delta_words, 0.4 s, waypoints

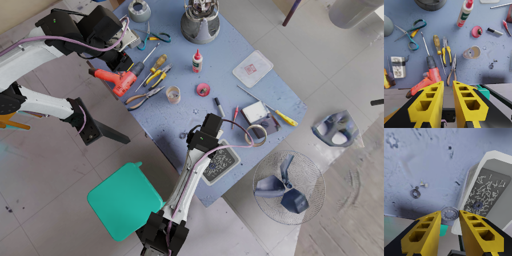R 36 819 80, 2 100 4, 81 1 -58, 30. L -223 670 366, 33 93 18, 64 -8 -76, 16. Camera 903, 0 98 20, 100 0 0

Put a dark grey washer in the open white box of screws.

R right 40 up 15 near 50 tipaway 2 cw 4 tipright 1 close 5 L right 0 tipaway 0 close 1
